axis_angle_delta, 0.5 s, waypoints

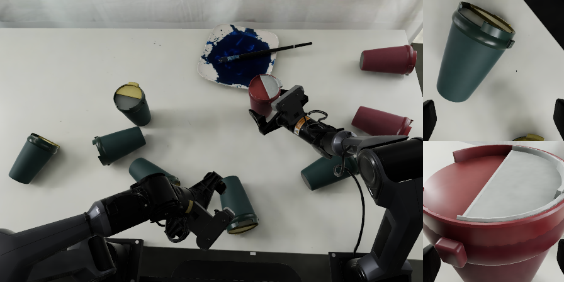R 440 -85 71, 70 61 -37, 66 -75 -1, 99. L 120 65 146, 11 -26 -96, -75 62 -25, 99. Camera -2 -13 843, 38 10 -92, 6 -99 -8

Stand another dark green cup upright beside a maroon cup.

right position: -3.4 -8.8 0.4; rotation: -0.15 0.68 -0.72 30.1; gripper: 9.9
left position: 2.2 -6.1 -2.3; rotation: 0.42 -0.09 -0.90 32.0; gripper: 10.0
